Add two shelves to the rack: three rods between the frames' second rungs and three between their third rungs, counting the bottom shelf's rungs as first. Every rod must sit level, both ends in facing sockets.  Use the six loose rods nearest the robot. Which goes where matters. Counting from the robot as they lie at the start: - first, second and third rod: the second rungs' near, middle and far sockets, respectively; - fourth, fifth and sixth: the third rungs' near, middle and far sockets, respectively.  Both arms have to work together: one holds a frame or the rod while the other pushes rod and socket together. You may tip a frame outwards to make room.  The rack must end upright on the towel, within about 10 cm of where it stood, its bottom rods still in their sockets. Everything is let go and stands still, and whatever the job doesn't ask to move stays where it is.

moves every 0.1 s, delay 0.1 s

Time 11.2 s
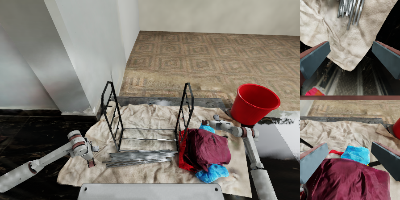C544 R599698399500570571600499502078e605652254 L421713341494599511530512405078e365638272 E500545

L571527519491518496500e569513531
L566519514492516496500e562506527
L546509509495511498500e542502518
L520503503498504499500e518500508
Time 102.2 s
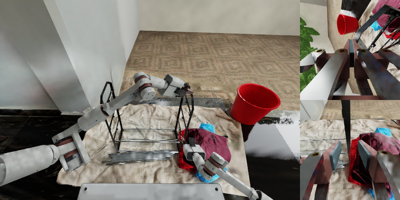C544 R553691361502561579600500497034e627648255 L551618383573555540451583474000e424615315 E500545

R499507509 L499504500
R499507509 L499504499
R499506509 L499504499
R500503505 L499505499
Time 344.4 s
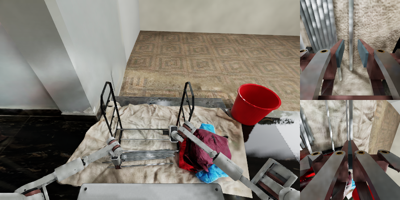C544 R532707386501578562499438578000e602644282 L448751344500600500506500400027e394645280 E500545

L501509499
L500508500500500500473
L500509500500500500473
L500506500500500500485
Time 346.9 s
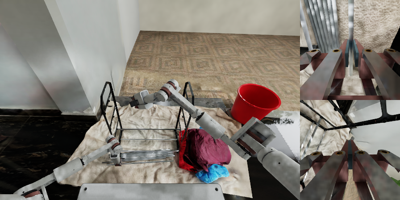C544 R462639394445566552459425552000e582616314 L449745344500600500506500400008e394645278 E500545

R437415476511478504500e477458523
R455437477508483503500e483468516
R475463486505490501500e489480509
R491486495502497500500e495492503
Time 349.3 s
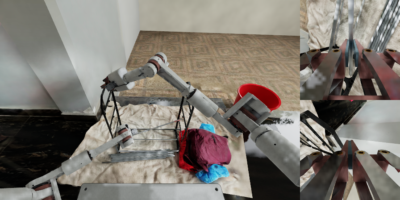C544 R442610385430557544452418530000e573601323 L468711377501590543531540414008e402643284 E500545

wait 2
R498505501
R496509502
R496510503e487516487
R497509502e484519485
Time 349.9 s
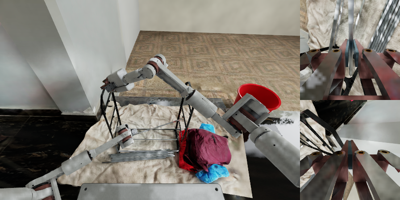C544 R441613386431557544451418529000e572603321 L468711377501590543531540414008e402643284 E500545

R495509500
R496507501
R498504501
R500504500e490512489
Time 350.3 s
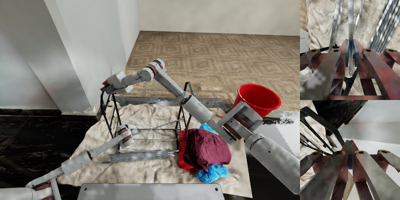C544 R440616387430557544452418530000e568608317 L468711377501590543531540414008e402643284 E500545

R500505500e489515486
R498506498
R500507499
R500505500
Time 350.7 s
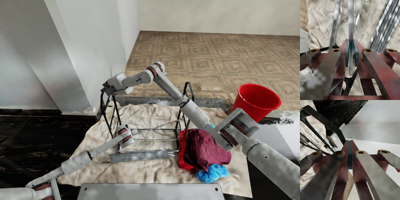C544 R440618386430557544452418530000e565611314 L468711377501590543531540414008e402643284 E500545

R501504500e495507493
R501504499e495508492
R501505498
R502505499
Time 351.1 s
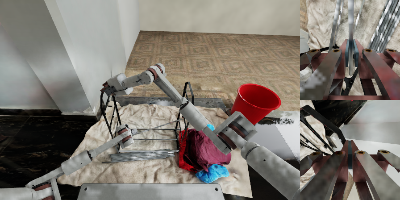C544 R439618386430556544453417530000e564613313 L468711377501590543531540414008e402643284 E500545

R502505499
R502506499
R502506499e497507493
R502507499e496507493
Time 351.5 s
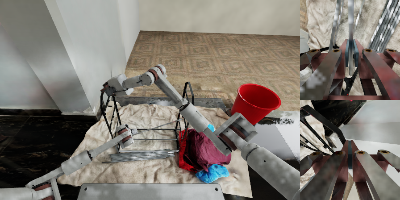C544 R440618386429555545454416529000e564614312 L468711377501590543531540414008e402643284 E500545

R502507498
R502507498
R502507499
R502506499
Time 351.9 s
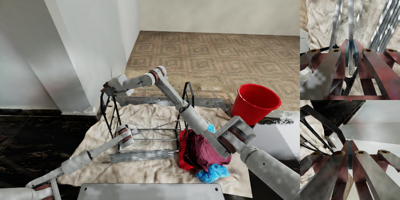C544 R440618386429554545454416529000e564616310 L468711377501590543531540414008e402643284 E500545

R501505499
R501505499
R502506499
R501506500
R501505500
R502505499
R502505499
R501505499
R501506499
R501506500
R501505499
R502505499 L499501499
R502506500 L497501498
R501505499 L496502497
R501505499 L496502497e503506489
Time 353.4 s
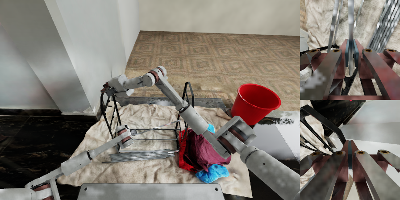C544 R440618386429554545454416529000e564616310 L466712377501591542531540414008e401644283 E500545

R502506499 L496501497e504506489
R502505500 L498501497
R501505500 L498501499
R501505499 L498501498
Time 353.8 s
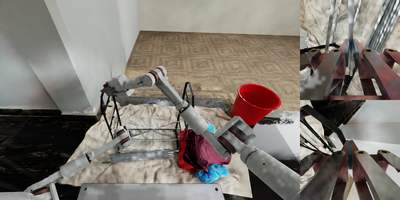C544 R440618386429554545454416529000e564616310 L465712375501591542531540413008e401645280 E500545

R501505499 L497501498
R502506500 L497501498
R502506499 L497501498e502504493
R502505499 L497501498e502504492
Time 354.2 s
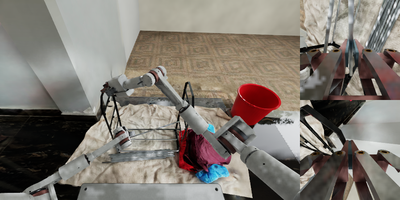C544 R440618386429554545454416529000e564616310 L463713375500591542530540414008e401646279 E500545

R501505500 L498502497
R501506500 L498502497
R501506499 L497501498
R502505499 L498500499
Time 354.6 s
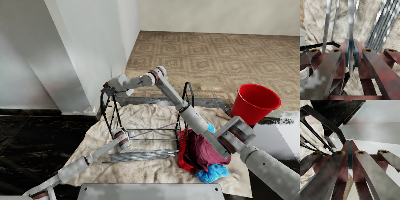C544 R440618386429554545454416529000e564616310 L463713374501591542531540413008e401647278 E500545

R502505499
R501505499
R501506499
R502506500
R501505500
R501505499
R502506499
R502505499
R502505499
R501506500
R501506500
R501505499
R502505499 L500500502
R502505499 L499499503
R501505499 L499499504
R501506500 L499499503
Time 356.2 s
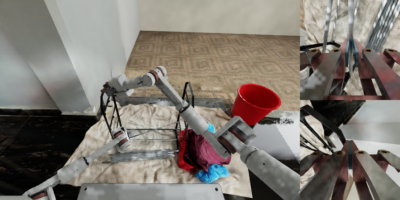C544 R440618386429554545454416529000e564616310 L462713374501591542531540414008e400647278 E500545

R502506500
R502505499
R501505499
R501506500
R502506500
R502505499
R501505499
R501505499
R502505500
R502505499
R501506499
R501506499
R502505500
R501505500 L499500500
R501505499 L497500499
R502505499 L497501498
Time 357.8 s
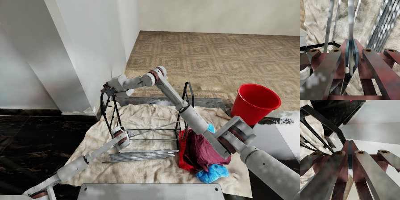C544 R440618386429554545454416529000e564616310 L462713375502591542531539413008e400646278 E500545

R501505499 L496501499
R501506500 L497501500
R502505500
R502505499
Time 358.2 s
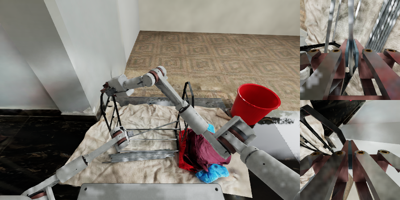C544 R440618386429554545454416529000e564616310 L462712375502591542531540414008e400646278 E500545

R501505499
R501506499
R502506499
R502505500
R502505500
R501506499
R501506499
R502505499
R502505500
R502506500
R501506499 L501498500
R501505499 L502497501
R502505500 L502497502
R502506500 L503497502
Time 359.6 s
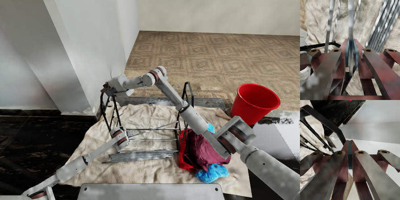C544 R440618386429554545454416529000e564616310 L461712375501591542530540413008e400646278 E500545

R501506499 L503498501
R501505499 L502498501
R502505499
R502506500
R501506499
R501505499
R502505500
R502506500
R501505499
R501506499
R502506500
R502505499
R501505499
R501505499 L500501499500502501493
R501506499 L500502497500503502493
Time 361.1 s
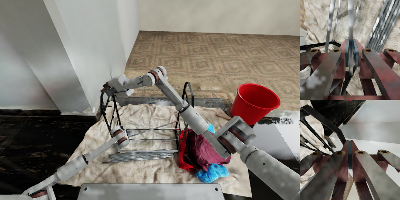C544 R440618386429554545454416529000e564616310 L461712375501591541530539413008e400646278 E500545

R502506500 L500502497500504502493
R502505499 L500502497500505502493
R501505499 L500502496500504502493
R501505500 L500502496500504502493
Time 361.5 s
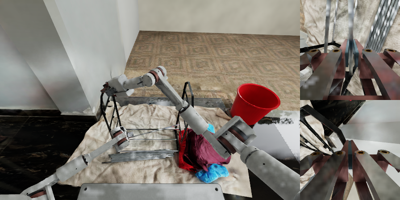C544 R440618386429554545454416529000e564616310 L461713373501591542524540412008e399646278 E500545

R502506500 L500502497500505502493
R502506499 L500502497500505502493e500503494
R501505499 L500502496500505502493e502503493
R501506499 L500502496500504502493
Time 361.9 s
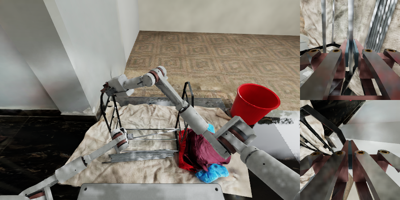C544 R440618386429554545454416529000e564616310 L461713372501591542516541410008e398646278 E500545

R502506499
R502505500
R501505500
R501505499
R502506499
R502506500
R501505499
R501505499
R502506500
R502506500
R501505499
R501505499
R502506500
R502506499 L499500499500502501493
R501505499 L498501498500504502493
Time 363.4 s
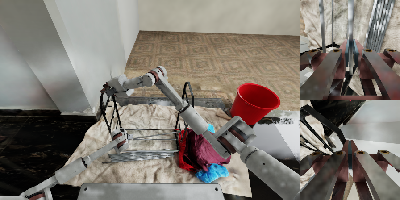C544 R440618386429554545454416529000e564616310 L461714371501591542513541410008e398647277 E500545

R501505500 L498502498501504502493
R502506499 L498502497500504502493
R502505499 L497501497500504502493e500503494
R501505499 L497501498500504502493e501503493
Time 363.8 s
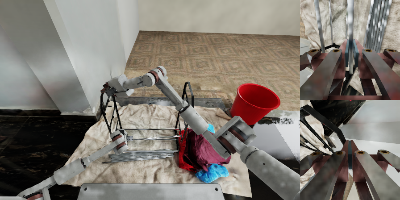C544 R440618386429554545454416529000e564616310 L460714370500591542507542409008e397647277 E500545

R501505499 L498501498500503501493
R502506500
R501506500
R501506499
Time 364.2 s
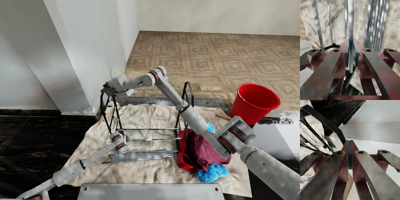C544 R440618386429554545454416529000e564615311 L460714370501591542504542409008e397647275 E500545

R502505499
R502505499
R501506499
R501505500
R502505500
R502506499
R501505499
R501505500
R502506499
R502506499
R501505500
R499500501
R497495502
R497494502
R499491501
R500488501
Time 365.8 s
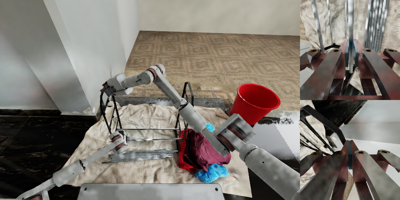C544 R440618386430557544452418530000e562613312 L460714370501591542504542409008e397647275 E500545

R500486501
R500488500
R505490498500500500528e498501498
R509492496500499500528e501505497
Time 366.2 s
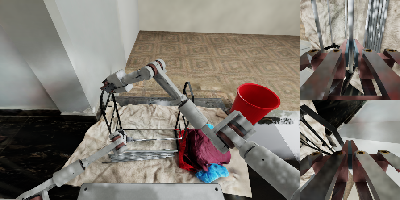C544 R441613387431557544451418530005e562612313 L460714370501591542504542409008e397647275 E500545

R510492496500499500523
R511493497500500500506
R511492497
R506496498
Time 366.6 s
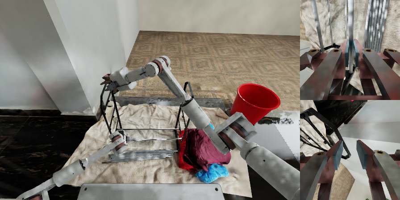C544 R445610385430557543451418530028e563612313 L460714370501591542504542409008e397647275 E500545

hold
hold
hold
R504505501499502500500e502503499
R515521504496505498500e508508497
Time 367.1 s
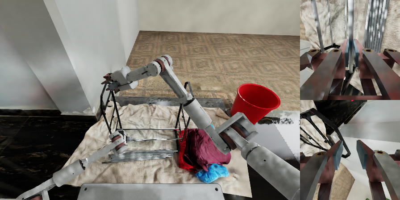C544 R446610385431557544452418531028e566614312 L460714370501591542504542409008e397647275 E500545

R530541506493509496500e516514495
R544559507490514495500e524520492
R556573505488518493500e529524488
R567583501487521492500e533527485
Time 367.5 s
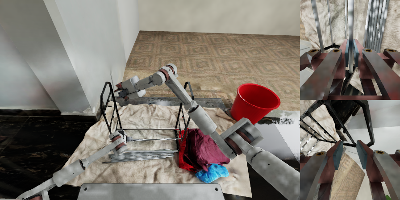C544 R463633387445569547455428552028e574621309 L460714370501591542504542409008e397647275 E500545

R575588495486523492500e537528481
R582590488487524491500e539528478
R585587481488524490500e540527475
R583580474490524490500e538524474
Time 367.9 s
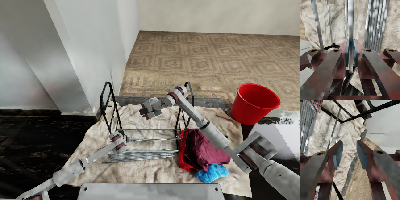C544 R497670383472583548472445579028e589632300 L460714370501591542504542409008e397647275 E500545

R578570471492522491500e536521473
R571559470494519492500e533517474
R560547472495516493500e528513478
R544534477497512495500e520509483
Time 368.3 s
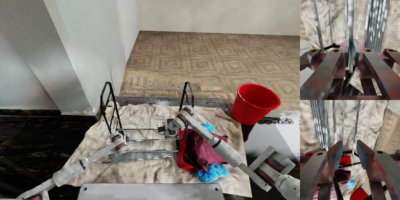C544 R527696371496590544492456589028e602639291 L460714370501591542504542409008e397647275 E500545

R526519486498507497500e512505490
R510508494e504502496
R502502499
hold
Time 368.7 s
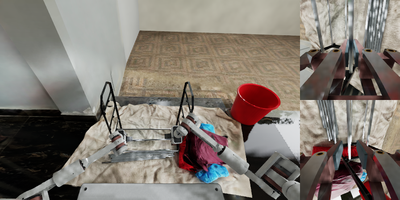C544 R533700367501591542496458591028e606641287 L460714370501591542504542409008e397647275 E500545

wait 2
R500505502
R499510504500499500500
R500512504
R500512505
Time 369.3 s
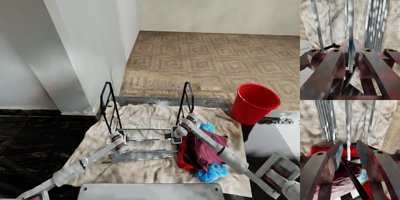C544 R534703369501590543495457590028e606641287 L460714370501591542504542409008e397647275 E500545

R500512505500499499500
R500511504
R500507502
R500507502
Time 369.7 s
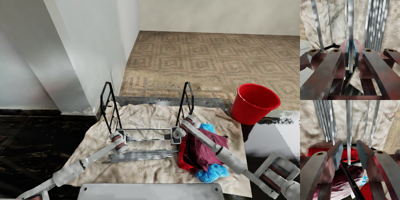C544 R534707371501591542494458590028e605641287 L460714370501591542504542409008e397647275 E500545

R500508503
R500508503
R500507502
R500506502
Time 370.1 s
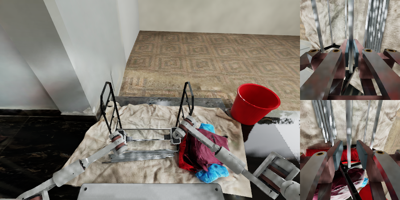C544 R534710372501591543494458590028e604641287 L460714370501591542504542409008e397647275 E500545

R500506502
R500506502
R500505502
R500504502
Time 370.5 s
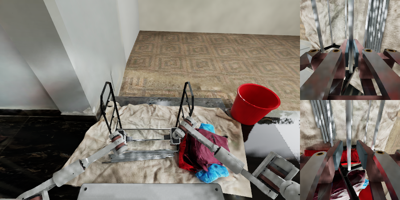C544 R534713373501591542494458590028e604641287 L460714370501591542504542409008e397647275 E500545

R500504501e496503496
R500504501e496503495
R499504501
R499503502
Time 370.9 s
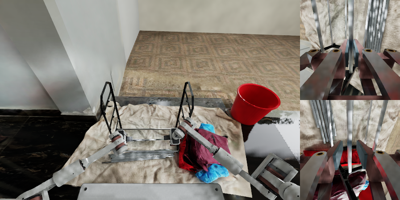C544 R534714374501591542494458590028e603642286 L460714370501591542504542409008e397647275 E500545

R500503501
R500504501
R500504502
R500504501
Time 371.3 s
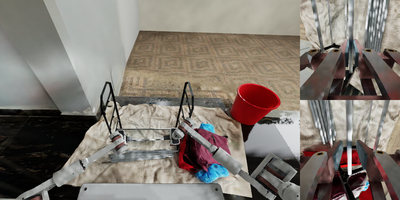C544 R534716374501591542494458590028e602642286 L460714370501591542504542409008e397647275 E500545

R500504501
R500504502
R500502501
R500500500500499500495
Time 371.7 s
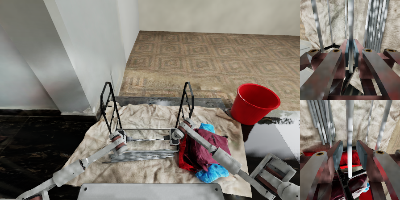C544 R534717375501591542494458591028e602642286 L460714370501591542504542409008e397647275 E500545

R500500500500499500495
R500500500500500500495
R500500500500500500495
R500500500500500500495
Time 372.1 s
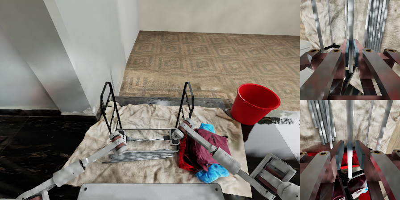C544 R533717375501591542494458590021e602642286 L460714370501591542504542409008e397647275 E500545

R500501500500500500495
R500501500500500500495
R500500500500500500495
R500500500500500500495
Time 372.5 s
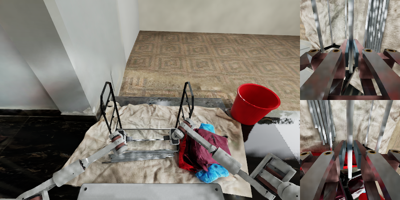C544 R533717375501591542494458590014e602642286 L460714370501591542504542409008e397647275 E500545

R500500500500500500495
R500500500500500500495
R500500500500500500495
R500500500500500499495
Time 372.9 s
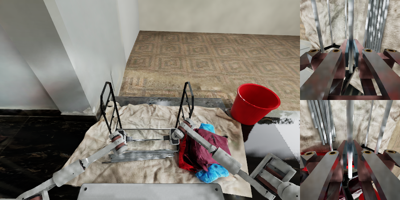C544 R533717375501591542494458590008e602642286 L460714370501591542504542409008e397647275 E500545

R500500500500500499495
R500500500500499500495
R500500500500499500509
hold
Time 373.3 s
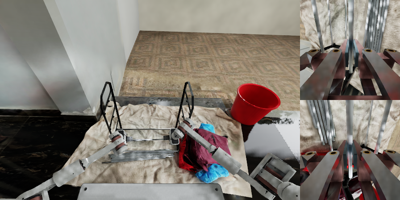C544 R533717375501591542495458590008e601642286 L460714370501591542505542409008e397647275 E500545

hold
hold
hold
L500500500500500500517
L501500500500500500517
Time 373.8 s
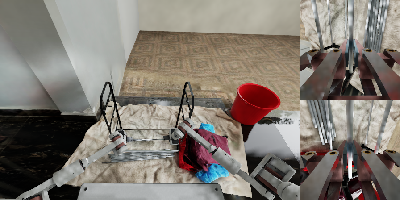C544 R533717375501591542494458590009e602642286 L460714370501591542504542409010e397647275 E500545

L500500500500500500514
hold
hold
hold
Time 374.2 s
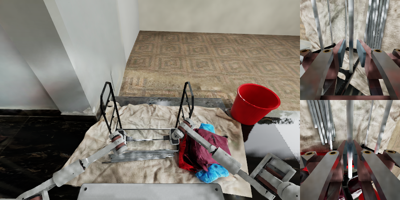C544 R533717375501591542494458590009e602642286 L460714370501591542504542409023e397647275 E500545

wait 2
L500499499
L500493497
L500488495
L500487494
L500491495e504503494
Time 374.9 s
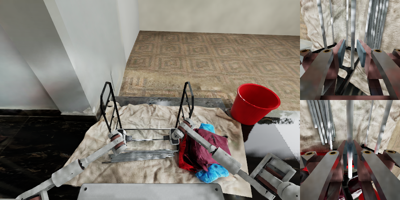C544 R533717375501591542494458590009e602642286 L460710369501591542505542410023e396647275 E500545

L500491495500500500477e505504493
L501489494500500500477
L501487494500500500488
L500487494
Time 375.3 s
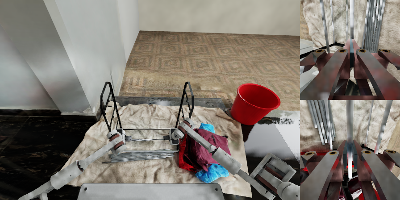C544 R533717375501591542494458590009e602642286 L460705367501591542505542409000e397648273 E500545

L500489496
L500495498
hold
hold
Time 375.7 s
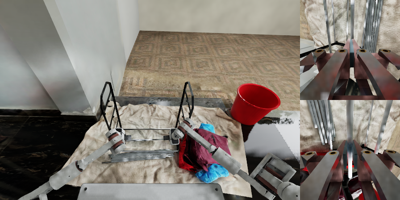C544 R533717375501591542494458590009e602642287 L460703365501591542505542409000e397648274 E500545

hold
L511493507501504499500e502498507
L542471525504513495500e508490526
L580439544508524490500e516478549
L608407552513534488500e523464567
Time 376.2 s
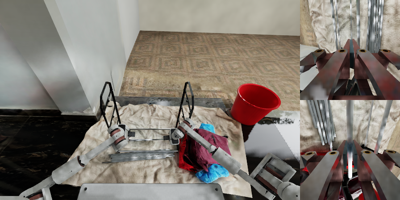C544 R533717375501591542494458590009e602642286 L478691374516588545490547412000e401643284 E500545

L622381545518539488500e528450574
L571424524512522493500e517467544
L569418513513523494500e517461542
L597388502519534493500e524442554
